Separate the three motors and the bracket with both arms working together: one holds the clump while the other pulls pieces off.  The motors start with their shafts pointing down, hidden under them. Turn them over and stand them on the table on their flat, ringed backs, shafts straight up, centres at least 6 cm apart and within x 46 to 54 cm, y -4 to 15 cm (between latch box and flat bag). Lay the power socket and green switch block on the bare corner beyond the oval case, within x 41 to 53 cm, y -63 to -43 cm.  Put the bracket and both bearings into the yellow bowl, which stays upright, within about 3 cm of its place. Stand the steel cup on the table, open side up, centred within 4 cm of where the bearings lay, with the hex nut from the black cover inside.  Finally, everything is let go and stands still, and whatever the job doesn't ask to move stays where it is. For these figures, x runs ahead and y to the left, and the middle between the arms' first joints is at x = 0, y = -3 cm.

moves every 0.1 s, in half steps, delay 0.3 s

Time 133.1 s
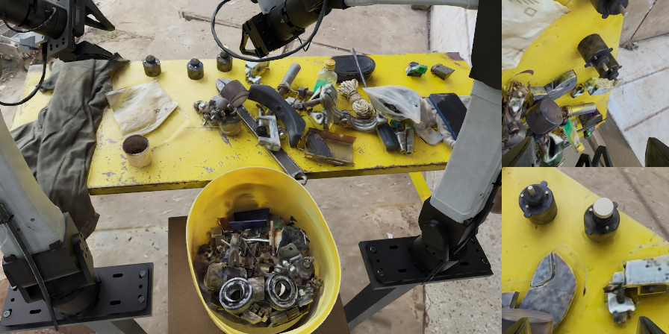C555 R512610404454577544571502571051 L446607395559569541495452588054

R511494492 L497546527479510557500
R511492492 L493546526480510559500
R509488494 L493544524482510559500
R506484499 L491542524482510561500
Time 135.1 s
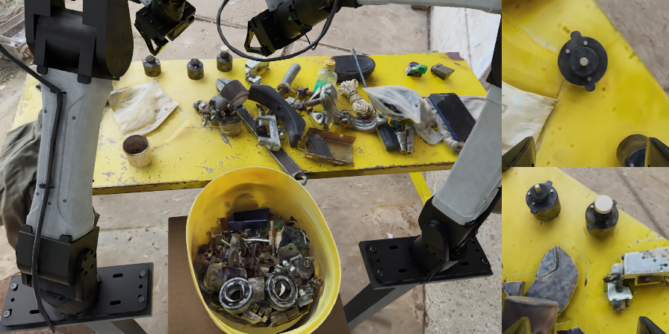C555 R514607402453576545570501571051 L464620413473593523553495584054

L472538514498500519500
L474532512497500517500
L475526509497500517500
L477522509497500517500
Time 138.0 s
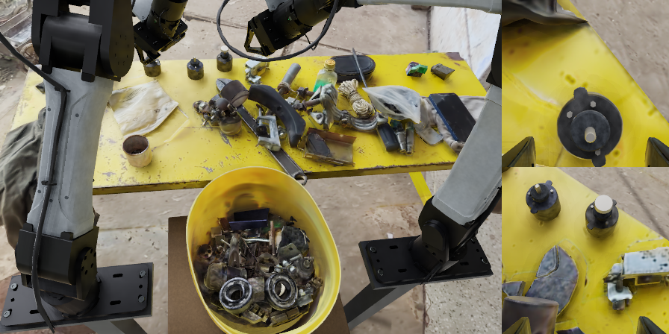C555 R514607402453576545570501571051 L457631418463590524553499585054

L495546495494502499500
L497548495494502499500
L496546493492502500500
L498540492492502500500
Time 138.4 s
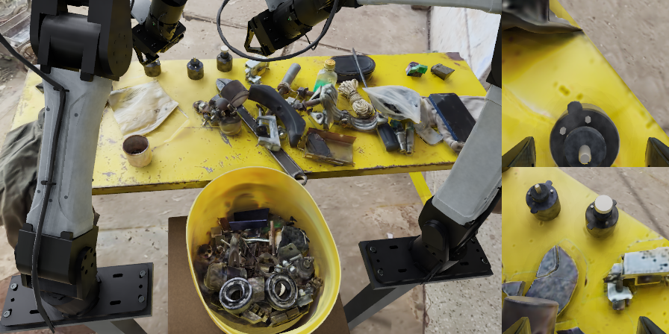C555 R514607402453576545570501571051 L455633419463589526553498585054

L500534490492502500500
L502528489494502499500
L502526489494502499500
L502526489494502499500
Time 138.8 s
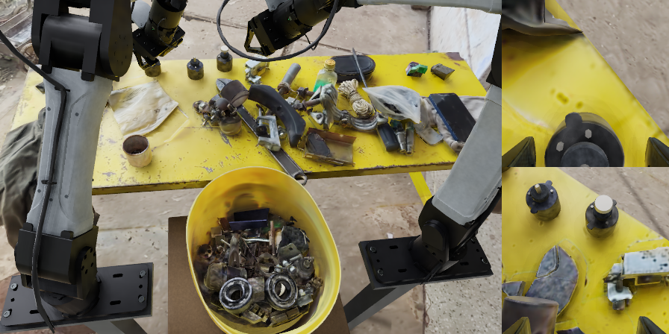C555 R514607402453576545570501571051 L455635419463589525553498585054

L501524487494502499500
L502522489494502499500
L503516493
L502508498
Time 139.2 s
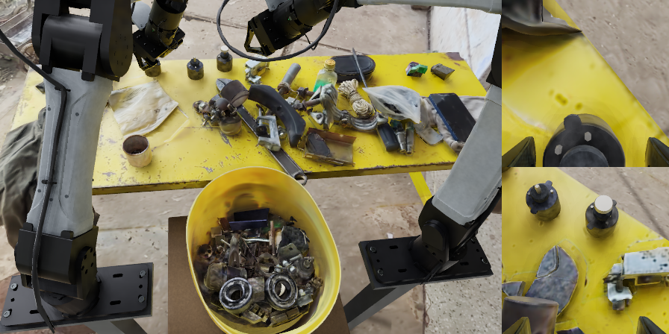C555 R514607402453576545570501571051 L455636419463589525553498584054

hold
hold
hold
hold
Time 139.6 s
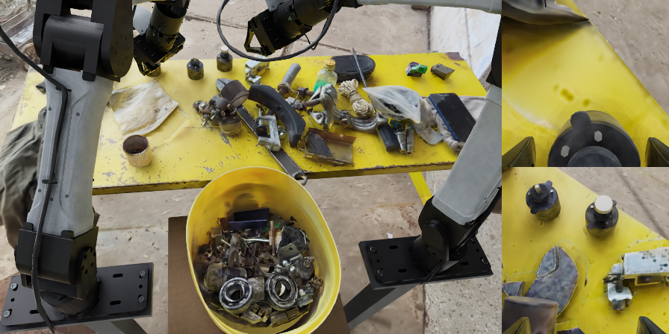C555 R514607402453576545570501571051 L455639418463590523554500584054

L500500500500500500460
L500500500500500500460
L500500500500500500463
L500498500500500500463
L500498500500500500463
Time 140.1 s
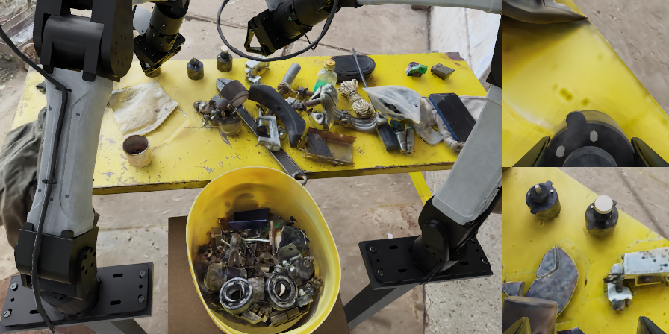C555 R514607402453576545570501571051 L455639418463590523554500584038

L504482501
L511464502
L524464505
L535468509
L538478508
